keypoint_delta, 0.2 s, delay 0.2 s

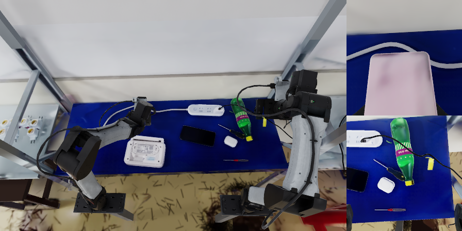R 342 653 404, 0 88 48, 100 2 -2, 98. L -172 891 539, -9 68 73, 100 9 4, 34. Camera 972, -1 86 51, 100 1 0

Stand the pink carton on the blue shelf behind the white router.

R500500500 L510491504501493504514497506
